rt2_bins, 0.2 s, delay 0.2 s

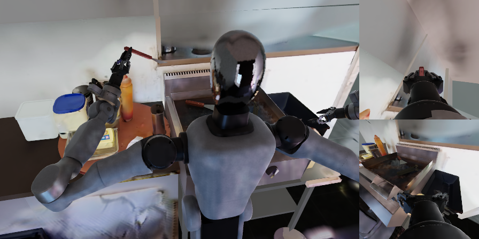R 298 -576 83, 68 41 -61, 51 -86 1, 102. L 481 278 433, 64 -46 61, -75 -57 35, 21. Camera -604 275 881, 78 -15 -61, -19 -98 0

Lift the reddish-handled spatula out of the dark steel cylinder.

0 128 128 128 128 128 128 0 125 136 133 114 122 129 237
